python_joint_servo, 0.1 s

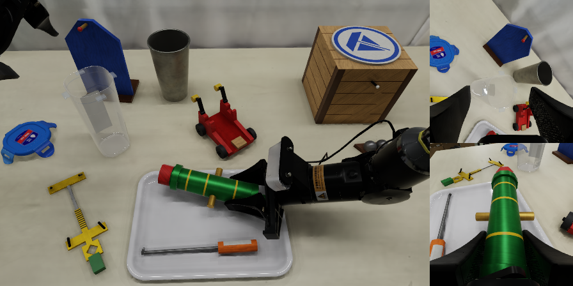R joints 15 121 -38 -69 -57 14, 275 -33 32, 15 87 -47, 98 -19 -3, 42. L joints -10 77 -61 5 40 -57, 362 256 254, 65 -4 -76, 53 -69 48, 70. Camera 20 10 484, 63 -1 -78, 1 -100 2
right.servo_j([0.270, 2.110, -0.666, -1.200, -1.003, 0.237])
right.gripper.move(0.042)
left.servo_j([-0.171, 1.348, -1.071, 0.084, 0.689, -0.995])
left.gripper.move(0.070)

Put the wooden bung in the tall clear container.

right.servo_j([0.268, 2.104, -0.663, -1.211, -1.083, 0.234])
right.gripper.move(0.000)
left.servo_j([-0.342, 1.372, -1.134, 0.040, 0.853, -1.391])
left.gripper.move(0.060)
